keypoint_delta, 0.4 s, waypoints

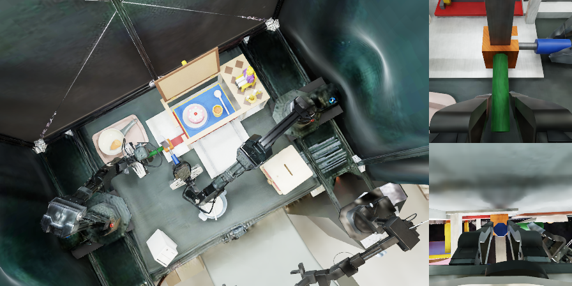R -161 1426 120, -50 39 77, -85 -5 -52, 19. L -264 1420 149, 61 71 36, 50 0 -86, 18. Camera 1459, 0 99 14, 100 0 0

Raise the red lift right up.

R509499488488500492510501505 L500500500497500505503500495
